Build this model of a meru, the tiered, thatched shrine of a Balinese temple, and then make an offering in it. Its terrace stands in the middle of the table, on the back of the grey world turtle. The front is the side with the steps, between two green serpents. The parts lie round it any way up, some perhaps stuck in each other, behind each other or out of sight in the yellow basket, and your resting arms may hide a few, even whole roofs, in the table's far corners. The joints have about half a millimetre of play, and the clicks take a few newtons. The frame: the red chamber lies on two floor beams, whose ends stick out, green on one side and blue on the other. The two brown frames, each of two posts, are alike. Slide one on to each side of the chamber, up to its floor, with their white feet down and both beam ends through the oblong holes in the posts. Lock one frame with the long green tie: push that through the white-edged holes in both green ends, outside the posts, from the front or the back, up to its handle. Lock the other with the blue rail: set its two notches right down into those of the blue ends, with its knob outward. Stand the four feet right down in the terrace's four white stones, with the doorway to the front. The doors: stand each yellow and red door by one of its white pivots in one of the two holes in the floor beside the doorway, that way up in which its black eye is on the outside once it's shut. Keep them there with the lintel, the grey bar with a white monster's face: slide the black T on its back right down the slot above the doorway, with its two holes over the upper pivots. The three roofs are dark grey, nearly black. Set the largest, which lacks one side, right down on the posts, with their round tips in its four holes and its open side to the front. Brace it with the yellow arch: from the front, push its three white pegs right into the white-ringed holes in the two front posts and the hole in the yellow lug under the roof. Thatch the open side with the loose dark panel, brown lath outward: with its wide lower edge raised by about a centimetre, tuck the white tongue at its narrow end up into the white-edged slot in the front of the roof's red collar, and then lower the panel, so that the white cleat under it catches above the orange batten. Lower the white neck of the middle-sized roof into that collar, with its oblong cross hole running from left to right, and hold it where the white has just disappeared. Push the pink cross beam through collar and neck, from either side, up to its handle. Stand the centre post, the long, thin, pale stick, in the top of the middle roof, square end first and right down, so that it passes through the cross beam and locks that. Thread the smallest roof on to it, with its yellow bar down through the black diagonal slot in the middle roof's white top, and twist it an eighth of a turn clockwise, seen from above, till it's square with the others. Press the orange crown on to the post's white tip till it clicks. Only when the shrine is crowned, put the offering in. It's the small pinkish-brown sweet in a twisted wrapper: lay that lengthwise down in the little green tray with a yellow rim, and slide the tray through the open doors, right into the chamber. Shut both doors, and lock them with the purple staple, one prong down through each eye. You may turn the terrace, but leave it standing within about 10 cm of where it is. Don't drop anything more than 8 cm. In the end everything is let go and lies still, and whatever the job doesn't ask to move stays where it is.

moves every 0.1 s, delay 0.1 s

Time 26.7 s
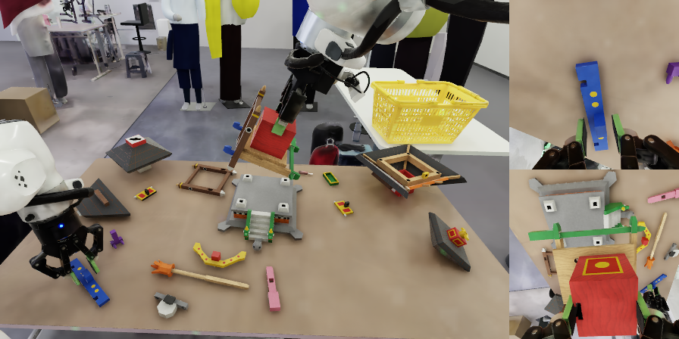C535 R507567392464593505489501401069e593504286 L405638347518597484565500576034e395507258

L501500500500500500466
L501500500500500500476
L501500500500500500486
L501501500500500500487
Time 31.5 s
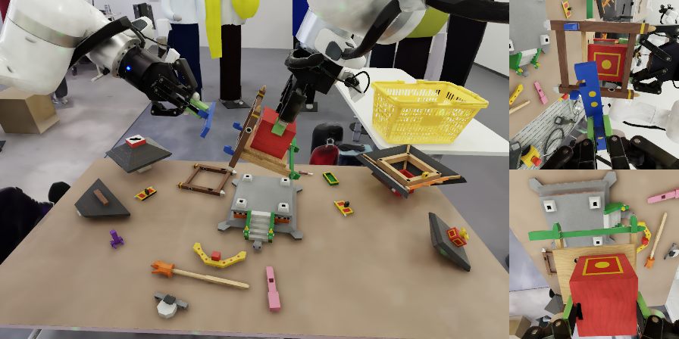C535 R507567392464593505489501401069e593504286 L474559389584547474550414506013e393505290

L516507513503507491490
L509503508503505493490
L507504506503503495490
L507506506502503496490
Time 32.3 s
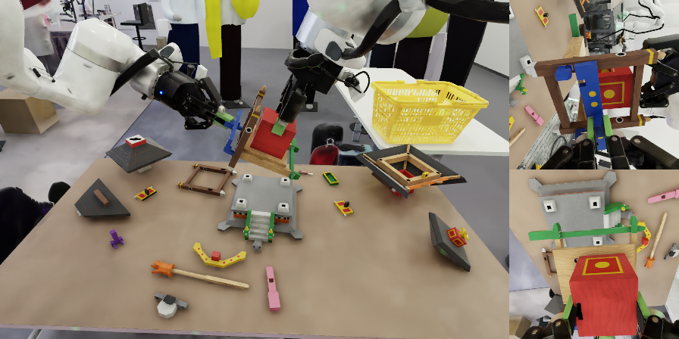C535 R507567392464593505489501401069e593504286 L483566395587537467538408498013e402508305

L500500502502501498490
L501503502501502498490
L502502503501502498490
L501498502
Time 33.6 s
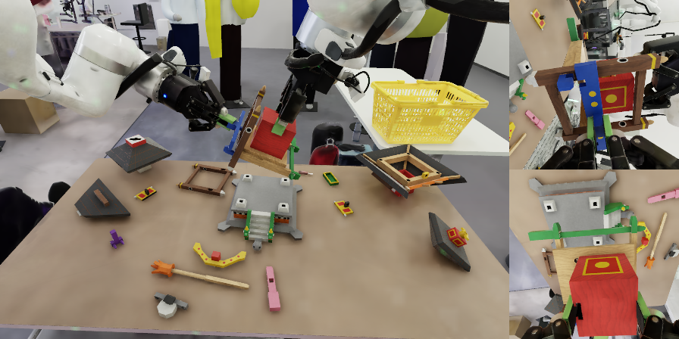C535 R507567392464593505489501401069e593504286 L485567396587535466535407495013e404509307

hold
L501501500
L502502500
L503504500500500499490
L504505501
L503505501
L502504501
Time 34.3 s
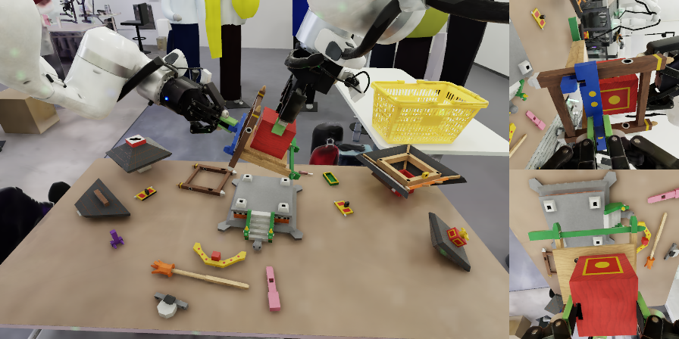C535 R507567392464593505489501401069e593504286 L485569396587534466535406495013e404509308

L501504501
L500506501
L499506501
L499503501
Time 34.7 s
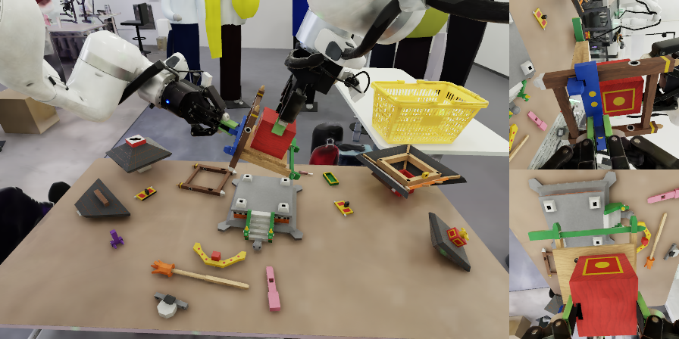C535 R507567392464593505489501401069e593504286 L485571396587535466535406495013e405509309

L500501500
hold
L500501499
hold
L500502499
L500502499
hold
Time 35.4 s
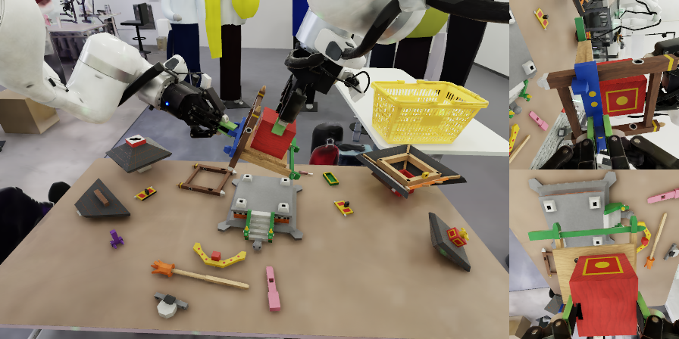C535 R507567392464593505489501401069e593504286 L485572396587535466535406495013e405509309

L500501500
L499502500
L499504500
L499504500
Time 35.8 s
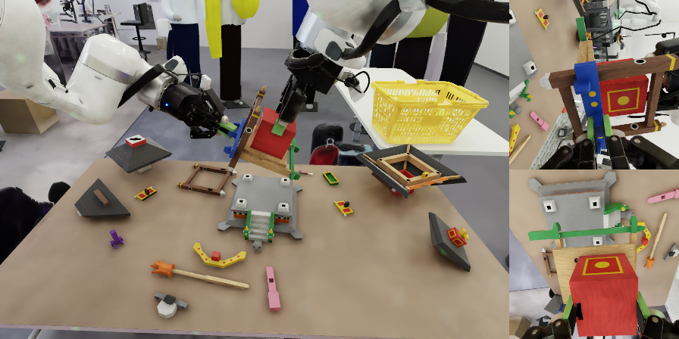C535 R507567392464593505489501401069e593504286 L485572396588534466535406495013e405509309

L499503500
hold
hold
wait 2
L500501500500500500514
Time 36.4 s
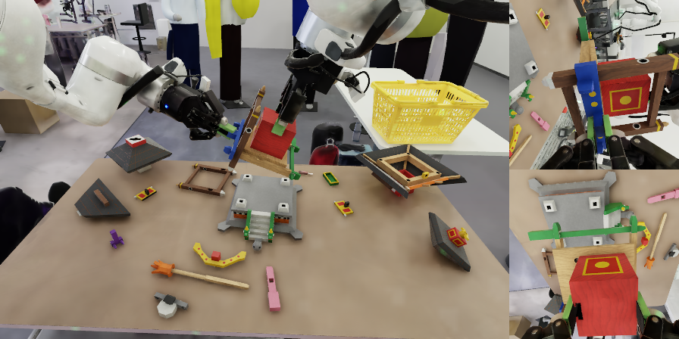C535 R507567392464593505489501401069e593504286 L484573396588534466535406495013e405509309

L500501500500500500514
L500501500500500500514
L500500501501500500507
R500501498
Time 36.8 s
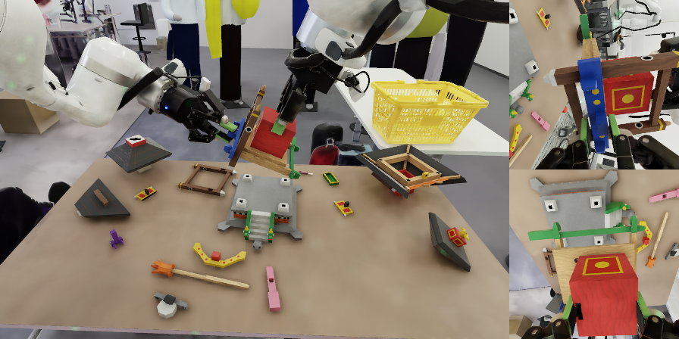C535 R507567392464593505489501401069e593504286 L484574396588534466534406495027e405509309

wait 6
L497498500
L494497502
L489495504
L487495504
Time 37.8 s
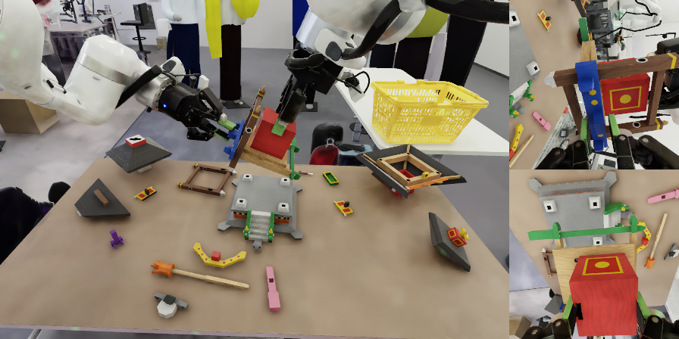C535 R507567392464593505489501401069e593504286 L482572397588535467535406494027e404509309

L488495504
L491497503
L494498502
L495499502
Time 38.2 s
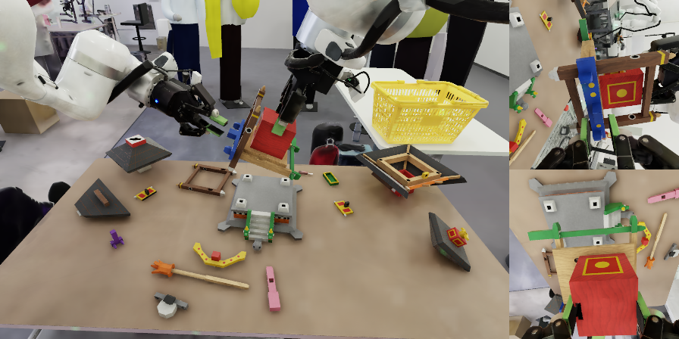C535 R507567392464593505489501401069e593504286 L478571398588535467535406494027e404509309

L494498502
L493498503
L493497502
L496499501
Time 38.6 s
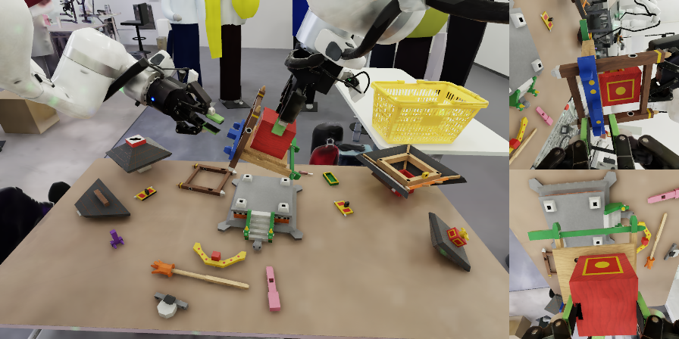C535 R507567392464593505489501401069e593504286 L476570399588535467535406494027e403509309

hold
hold
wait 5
L495502496500501500505
L491505491501502500505
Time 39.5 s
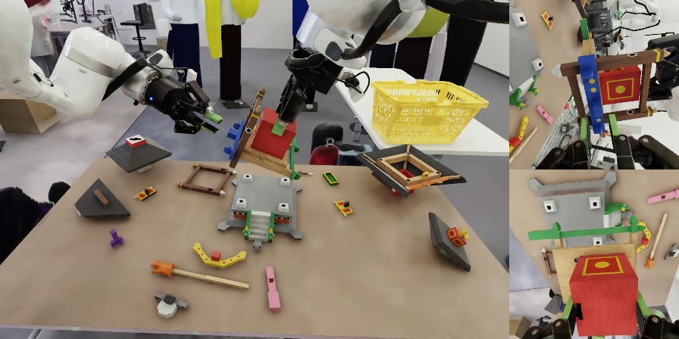C535 R507567392464593505489501401069e593504286 L475570399588535466535406494028e403509309

L482510482502504499500
L478512475502505499500
L479512476502504499500
L480512478503504500500
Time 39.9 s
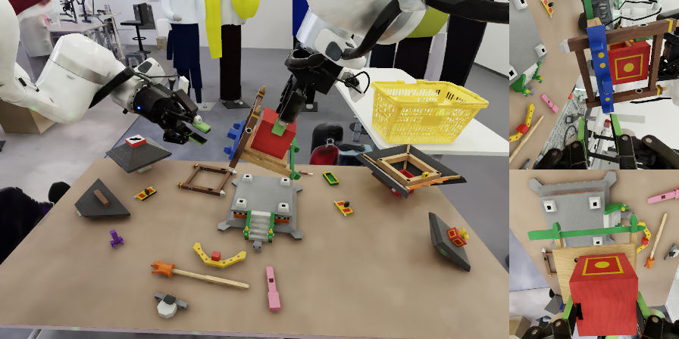C535 R507567392464593505489501401069e593504286 L468574392586534462533406490033e401508307

L480513476503505500500
L481511479502504500500
L486508485502502499500
L491506488502502500500
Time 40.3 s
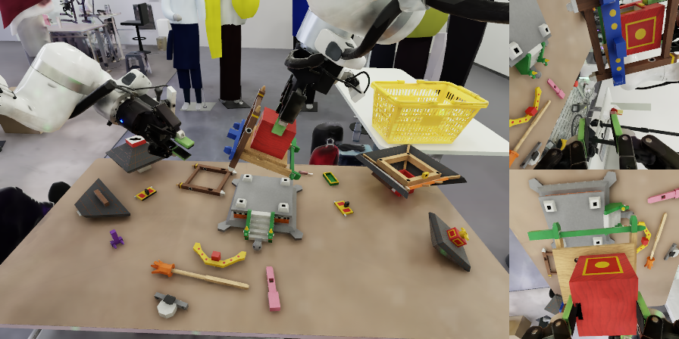C535 R507567392464593505489501401069e593504286 L460579383584535458532406484033e398507304

L495504492
L498501497
R500500500501498499490
R500501500501496499490
